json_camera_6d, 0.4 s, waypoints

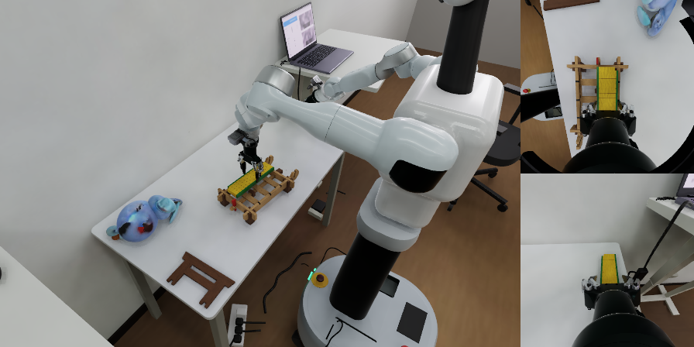R 186 -344 1737, -56 24 79, 60 -54 59, 82. L -38 13 1281, 1 74 67, -75 -44 50, 64. Camera 962, 0 -74 -67
{"right": {"position": [0.186, -0.344, 1.737], "rotation": [-0.569, -0.807, -0.159, 0.600, -0.540, 0.591], "gripper": 0.082}, "left": {"position": [-0.038, 0.013, 1.281], "rotation": [-0.666, 0.503, -0.551, -0.746, -0.443, 0.496], "gripper": 0.064}}

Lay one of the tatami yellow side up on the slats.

{"right": {"position": [0.186, -0.344, 1.738], "rotation": [-0.570, -0.807, -0.158, 0.601, -0.540, 0.590], "gripper": 0.082}, "left": {"position": [-0.038, 0.016, 1.285], "rotation": [-0.668, 0.500, -0.552, -0.744, -0.447, 0.496], "gripper": 0.024}}
